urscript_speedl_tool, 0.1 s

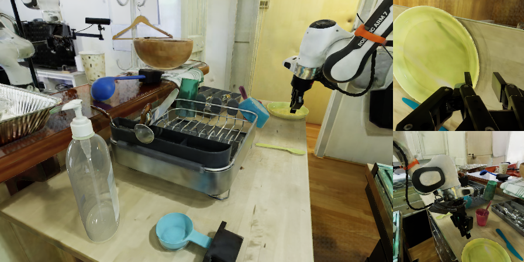R 414 314 861, 9 93 36, -22 37 -90, 29. Camera 378, 1 45 89, 100 -2 0

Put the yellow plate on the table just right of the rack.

speedl(in_tool([-0.003, -0.002, 0.046, 0.00, 0.00, 0.00]), a=5)
rq_move(171)
